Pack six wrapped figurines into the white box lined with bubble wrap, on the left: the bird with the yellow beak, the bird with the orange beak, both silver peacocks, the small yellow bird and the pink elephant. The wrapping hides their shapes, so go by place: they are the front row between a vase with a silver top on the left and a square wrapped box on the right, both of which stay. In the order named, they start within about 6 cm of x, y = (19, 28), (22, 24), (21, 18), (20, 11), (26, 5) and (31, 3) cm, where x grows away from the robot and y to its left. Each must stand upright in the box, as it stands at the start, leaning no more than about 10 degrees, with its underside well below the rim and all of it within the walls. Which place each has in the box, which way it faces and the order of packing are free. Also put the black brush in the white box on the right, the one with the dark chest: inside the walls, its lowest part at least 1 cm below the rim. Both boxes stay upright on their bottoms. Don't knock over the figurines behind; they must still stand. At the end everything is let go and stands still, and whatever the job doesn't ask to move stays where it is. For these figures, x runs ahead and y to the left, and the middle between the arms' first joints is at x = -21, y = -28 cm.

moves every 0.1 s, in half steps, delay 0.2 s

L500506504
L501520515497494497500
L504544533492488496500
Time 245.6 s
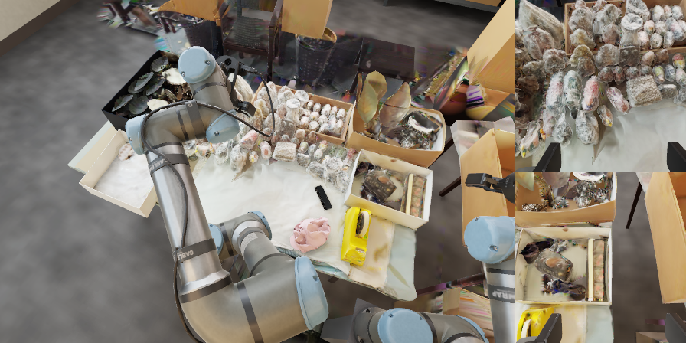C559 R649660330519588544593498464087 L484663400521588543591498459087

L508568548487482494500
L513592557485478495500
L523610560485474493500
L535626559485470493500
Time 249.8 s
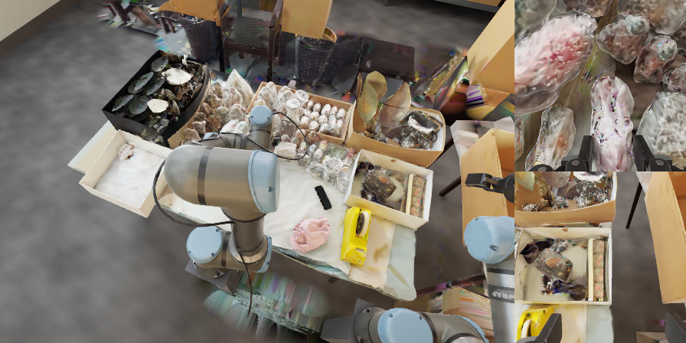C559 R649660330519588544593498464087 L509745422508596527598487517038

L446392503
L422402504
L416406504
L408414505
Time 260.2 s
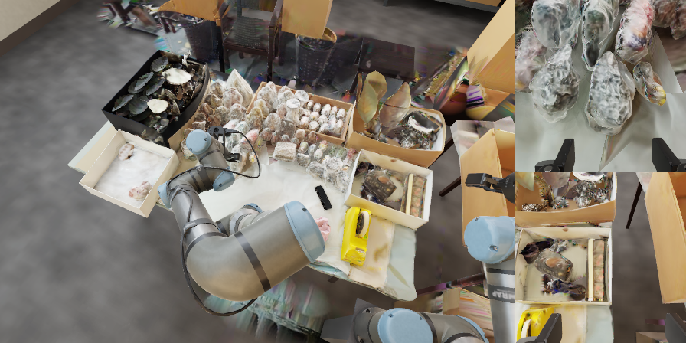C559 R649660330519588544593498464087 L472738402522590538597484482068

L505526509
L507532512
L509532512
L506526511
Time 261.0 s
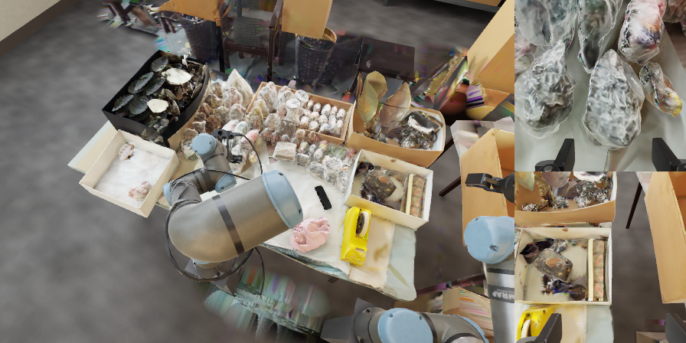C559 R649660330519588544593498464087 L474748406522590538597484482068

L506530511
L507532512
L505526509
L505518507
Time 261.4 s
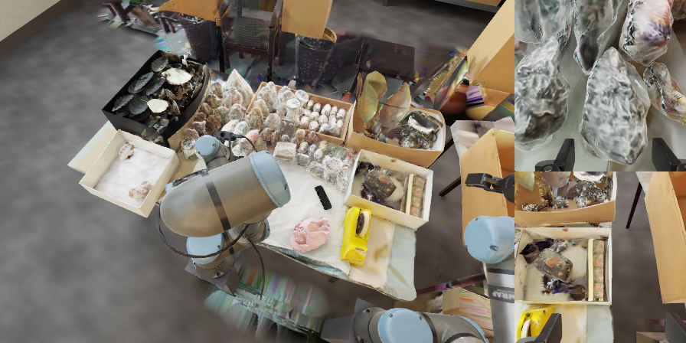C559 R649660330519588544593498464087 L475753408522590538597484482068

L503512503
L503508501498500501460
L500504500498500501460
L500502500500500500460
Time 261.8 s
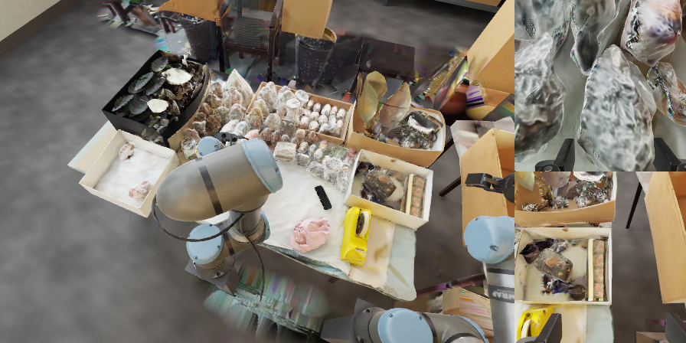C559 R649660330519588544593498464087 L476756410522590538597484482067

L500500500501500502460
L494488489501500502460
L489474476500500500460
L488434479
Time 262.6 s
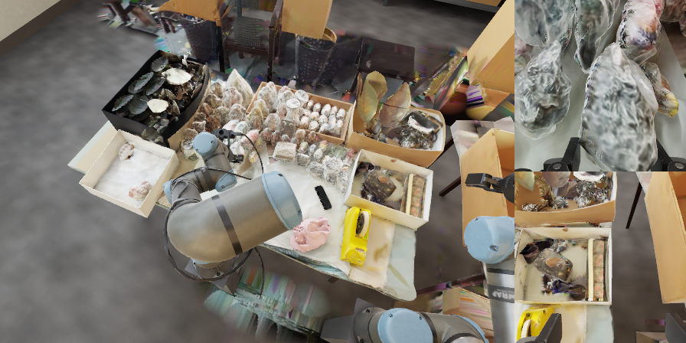C559 R649660330519588544593498464087 L474744406522590537597484483059

L456418435
L469450458
L487478483
hold
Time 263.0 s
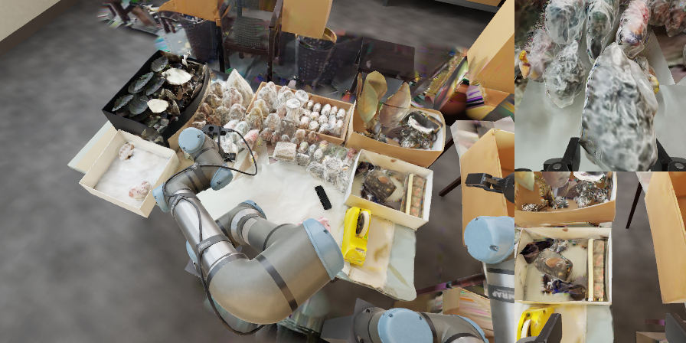C559 R649660330519588544593498464087 L468729396522590538597484483058

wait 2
L493498503
L474494510499502503490
L445488519497504503490
L416482525495506504490
L387478528495508504490
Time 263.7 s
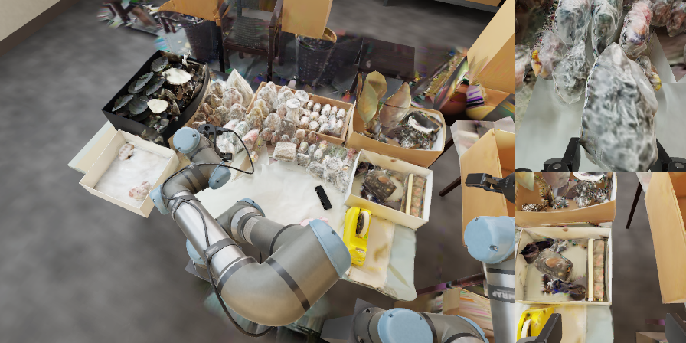C559 R649660330519588544593498464087 L464727396521590537597485482058

L361478527495510504490
L337482521494512502490
L320488510496514501490
L307492498498514501490
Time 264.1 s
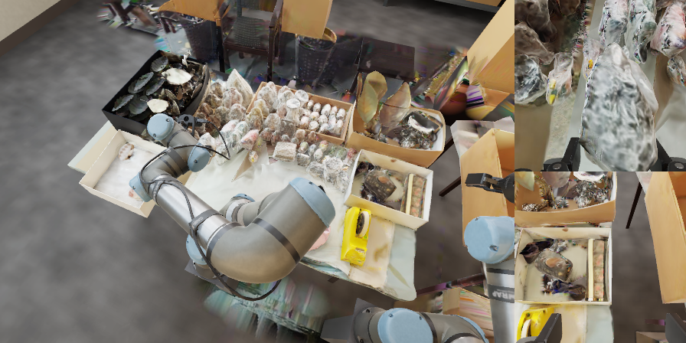C559 R649660330519588544593498464087 L443723400521592534596486477058

L299500482499516498490
L297508465499514498490
L302516451501514497490
L315520439503514497490
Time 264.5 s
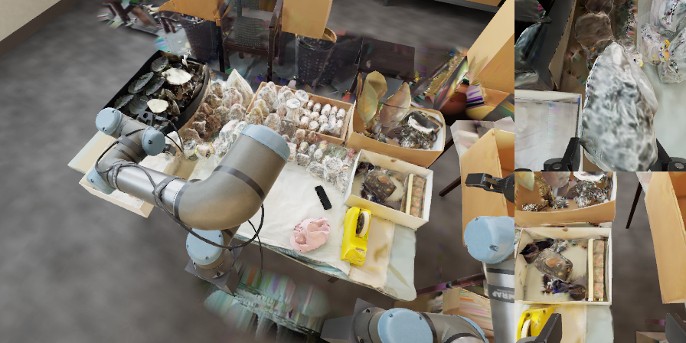C559 R649660330519588544593498464087 L407722400524592530594486468058

L333524430505514496490
L355526428505512496490
L383526433503508497490
L414522447503506497490
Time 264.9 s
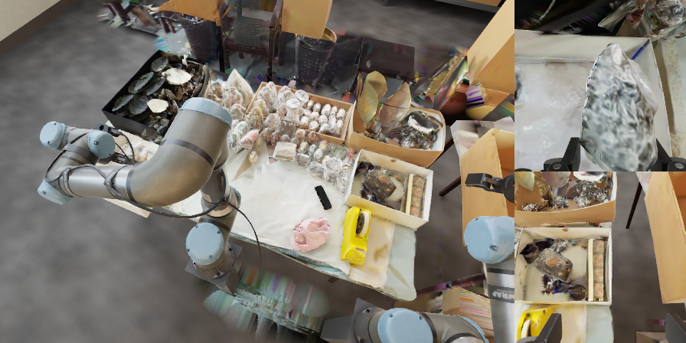C559 R649660330519588544593498464087 L374725389529591530590485460058

L448514464
L477506485
L494502496
hold
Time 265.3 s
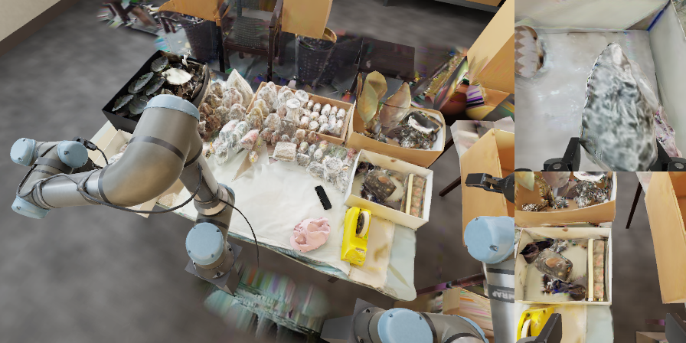C559 R649660330519588544593498464087 L360729380531590530589484457058

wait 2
L500512500
L500524500
L500534500
L500534500
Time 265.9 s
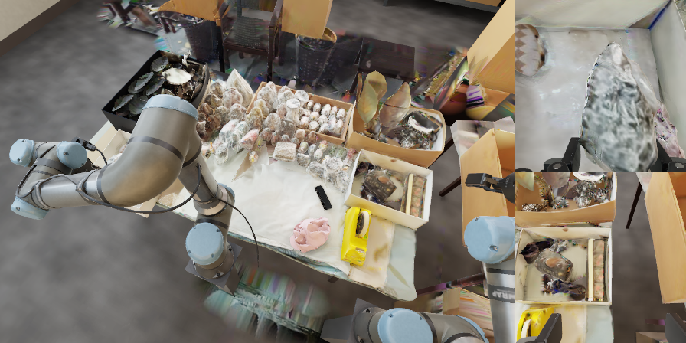C559 R649660330519588544593498464087 L359730380531590531589484457058

L500534500
L500534500
L500534500
L502526499
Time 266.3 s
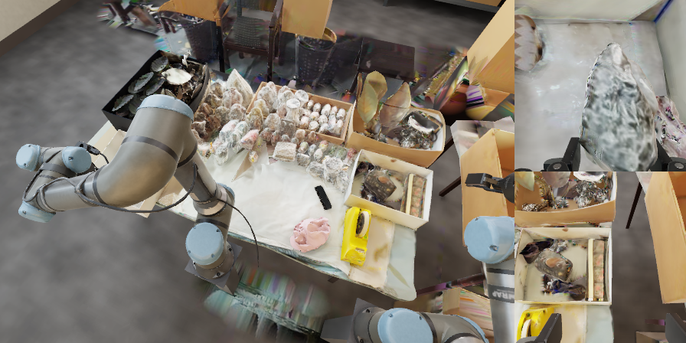C559 R649660330519588544593498464087 L359736380531590531589484457058

L502526499
L502528499
L500534500
L500534500
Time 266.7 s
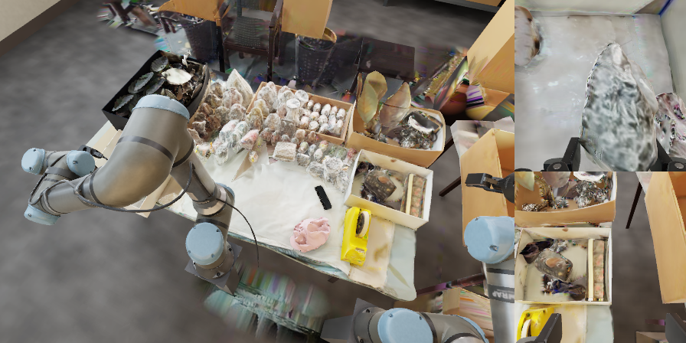C559 R649660330519588544593498464087 L359741380531590531589484457058

L500534500
L502534499
L502534499
L500526500
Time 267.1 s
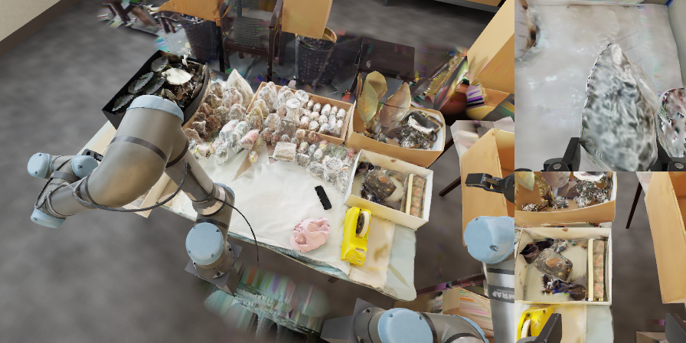C559 R649660330519588544593498464087 L359747380531590531589484457058

L500518500
L500512500
L502510499500500500514
L502506499500500500511
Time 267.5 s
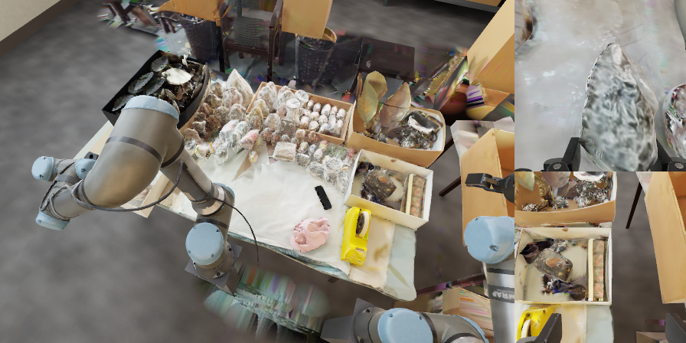C559 R649660330519588544593498464087 L359751380531590531589484457058

L502502499500500500511
L500502500500500500507
L493482492
L486462486
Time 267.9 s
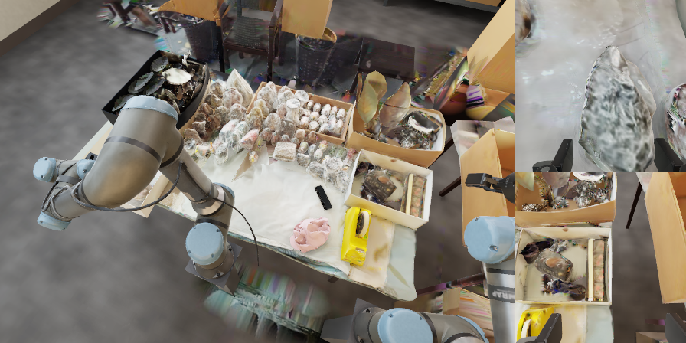C559 R649660330519588544593498464087 L359752380531590531589484457070

L490420474
L499394470
L522378468500500500483
L541380472500500500483
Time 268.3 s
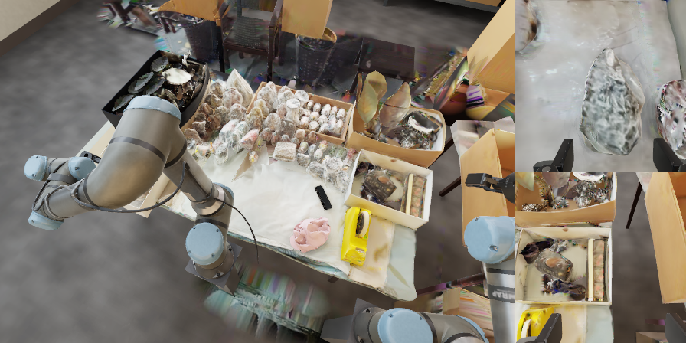C559 R649660330519588544593498464087 L358743377532590531589484456069

L534426483500500500483
L514468492
hold
hold
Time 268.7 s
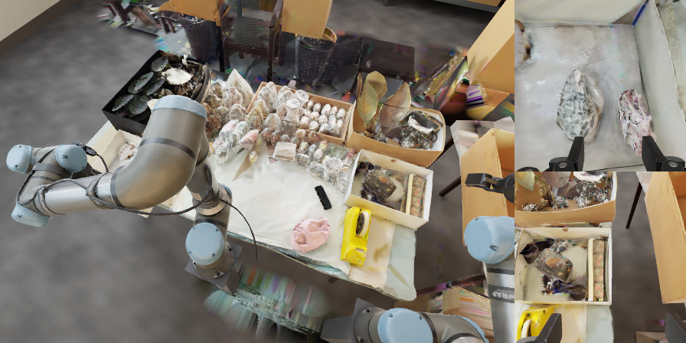C559 R649660330519588544593498464087 L364726372532590531589484456052

hold
L501500502
L509502512498500501500
L519506527494500502500
L533510543493498503500
L544512554491498504500
L558514564489496506500
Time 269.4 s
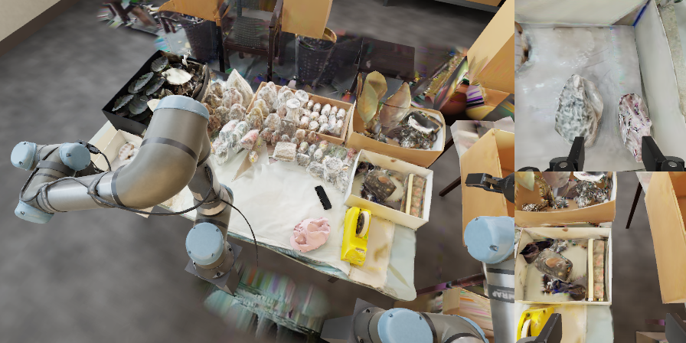C559 R649660330519588544593498464087 L366726375531591529589483457052

L571516574488496507500
L582518580488494509500
L593520583488494509500
L604520583490492512500
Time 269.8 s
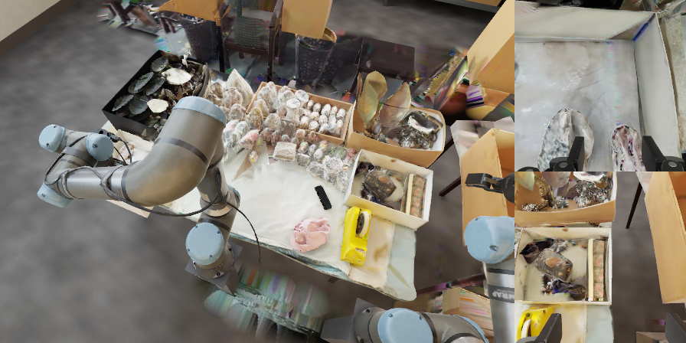C559 R649660330519588544593498464087 L376729387527593523590484460052

L616518582490490514500
L626518579493490515500
L636516573497490514500
L644516563499488513500
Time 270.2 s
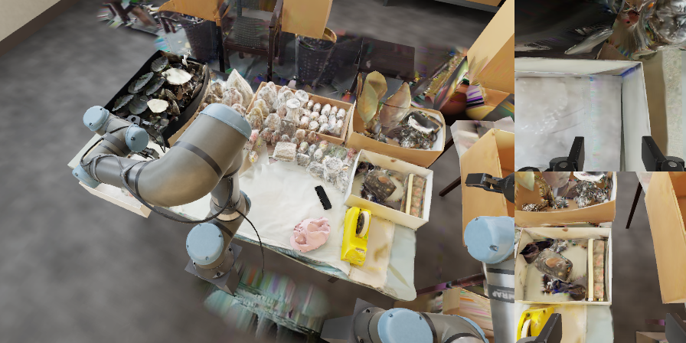C559 R649660330519588544593498464087 L396733402518597518593489466052

L650512557503488514500
L654512547505486513500
L656508535509488512500
L656508522512486508500
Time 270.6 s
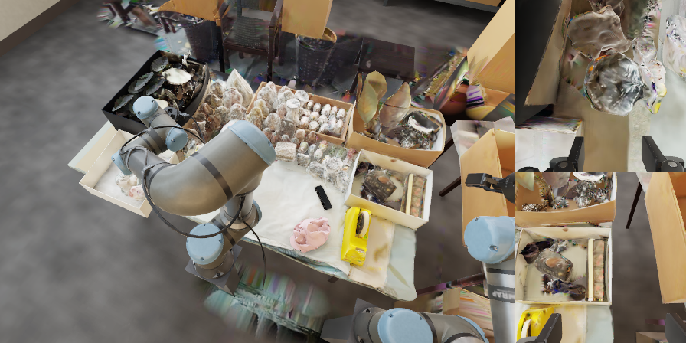C559 R649660330519588544593498464087 L422736414508598519596497473052

L654504511515488507500
L650502501517486504500
L644500491516488503500
L635500483516488498500
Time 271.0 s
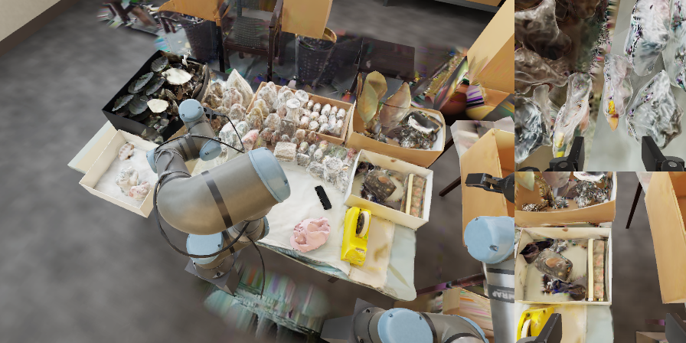C559 R649660330519588544593498464087 L451737418501596527598504482052

L623498475518490496500
L613496470517490494500
L599496469515492494500
L586496468512492493500
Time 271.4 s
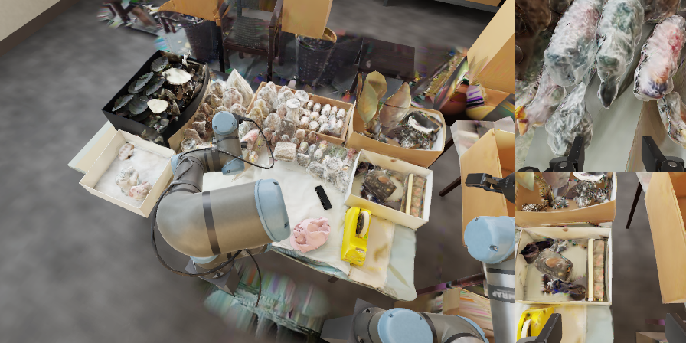C559 R649660330519588544593498464087 L475737415499593537599505489052

L572496469511494494500
L557496474511494494500
L542496480507496495500
L523498487
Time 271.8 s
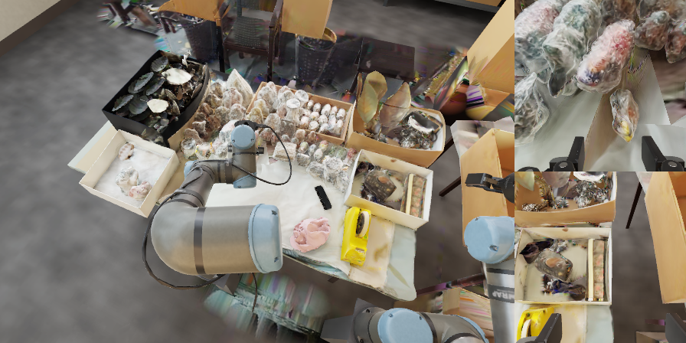C559 R649660330519588544593498464087 L490736409501590544600502494052

L511498494
hold
hold
hold
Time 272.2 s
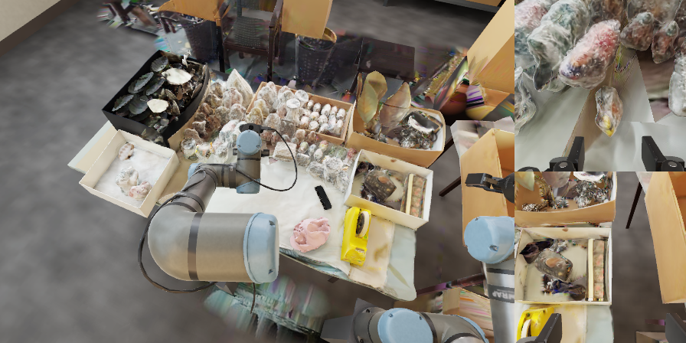C559 R649660330519588544593498464087 L494736407502589546600500496052

hold
L502512506
L502522510
L501530515
L501530515
L501528515
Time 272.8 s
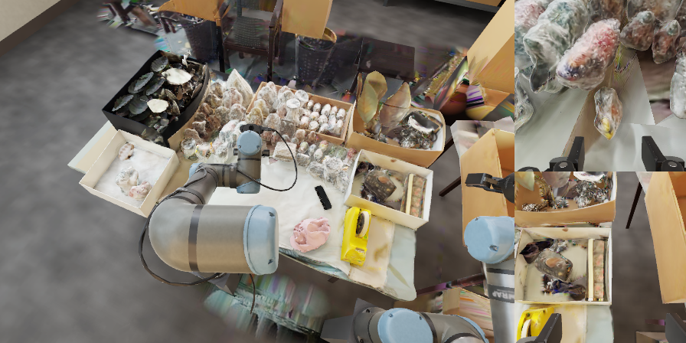C559 R649660330519588544593498464087 L494738408502589546600500496052

L500528513
L500528513
L501530515
L501530515
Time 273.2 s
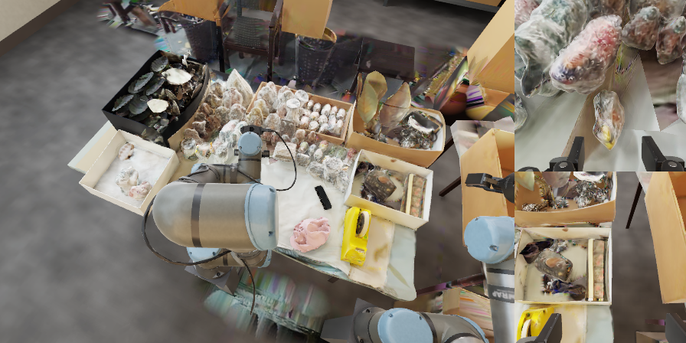C559 R649660330519588544593498464087 L495743411502589546600500496052

L501528515
L499528515
L499528515
L499528515
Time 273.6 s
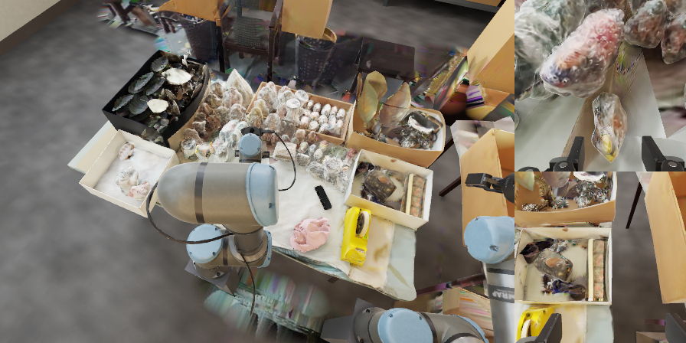C559 R649660330519588544593498464087 L495749414502589546600500496052

L502528516
L502528516
L502528516
L499528515
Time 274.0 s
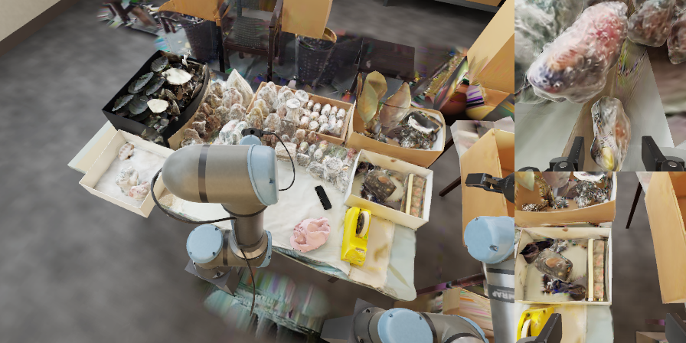C559 R649660330519588544593498464087 L495754416502589546600500496052

L500520511
L500512506
L500508506
L500506504502500499460
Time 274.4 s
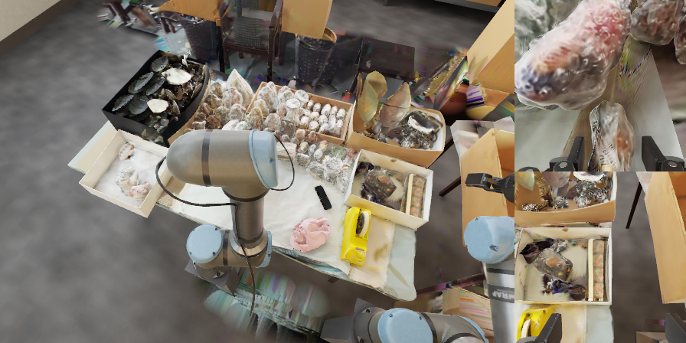C559 R649660330519588544593498464087 L495758419502589546600500496052

L500504504502500499460
L500502500500500500460
L500502500500500500461
L501486491500500500461
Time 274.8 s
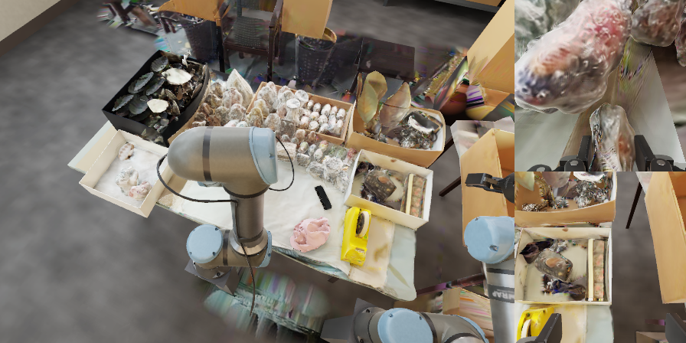C559 R649660330519588544593498464087 L495759419502588547600500496039

L502470482500500500461
L498432484
L492406490
L468388489
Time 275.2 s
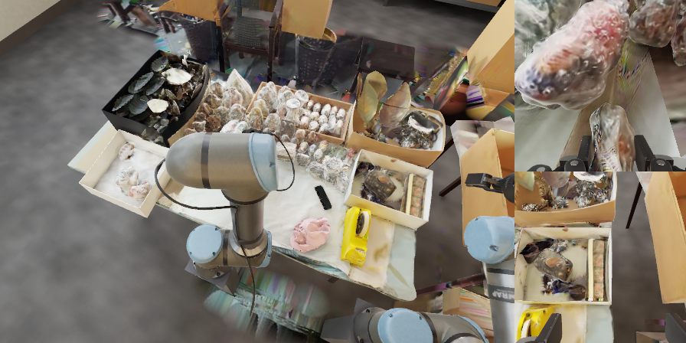C559 R649660330519588544593498464087 L495756418502588547600500496039

L447392479
L425400471
L420406468
L415410466
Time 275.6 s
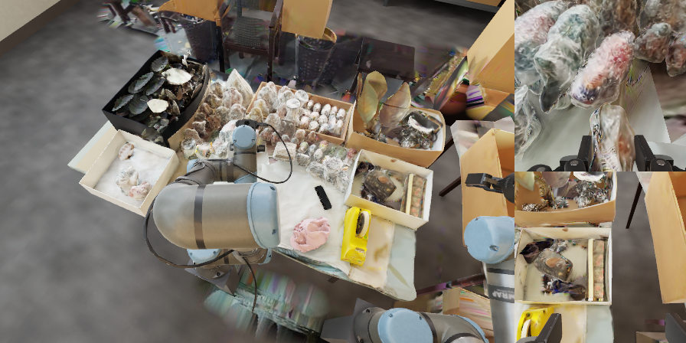C559 R649660330519588544593498464087 L489737414502589547600500496039

L414412464
L412412465
L412414465
L445446478
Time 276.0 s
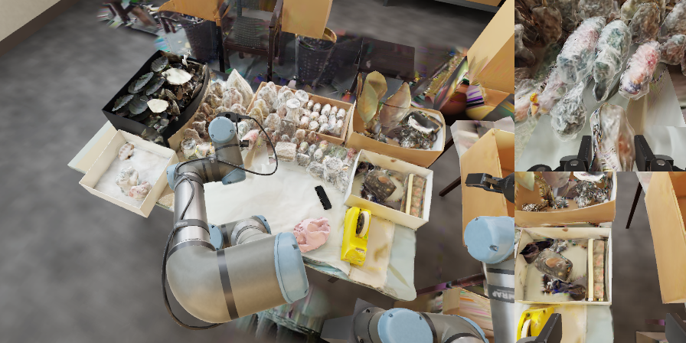C559 R649660330519588544593498464087 L473721408502588547600500496039

L477476489
hold
hold
hold
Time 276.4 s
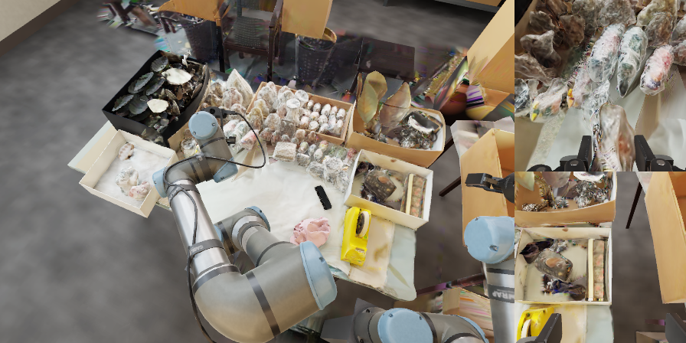C559 R649660330519588544593498464087 L464712404502588547600500496039

L498500501
L491502504498504501490
L479504508494510502490
L467506515493514505490
L457508516491516505490
L447510518491520504490
L438512517489524504490
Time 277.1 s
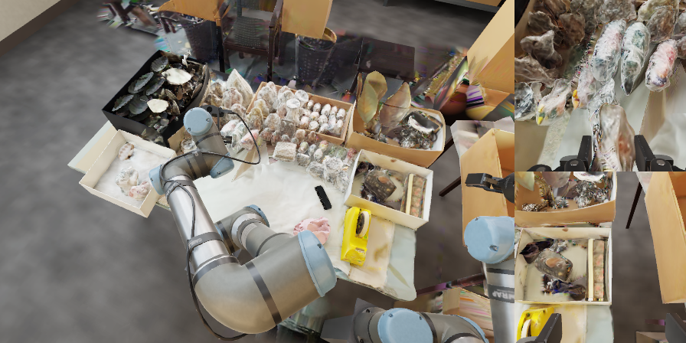C559 R649660330519588544593498464087 L460713406503590544599502490039

L430514518491526504490
L421516517490528502490
L414518515489530500490
L407520514491534499490
